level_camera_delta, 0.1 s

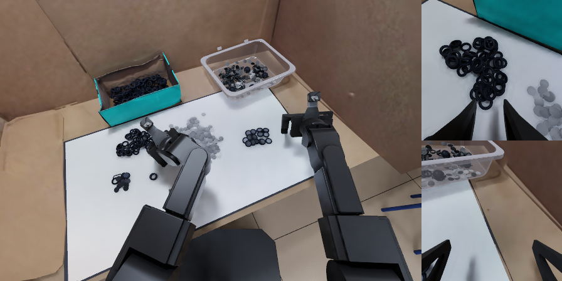R 302 513 388, 10 53 84, 99 -14 -3, 99. L -176 538 292, -60 66 46, 59 -2 80, 33. Base. Camera 590, 0 87 50, 100 0 0

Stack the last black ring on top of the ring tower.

R500500500 L505505498500500500501 B500500500
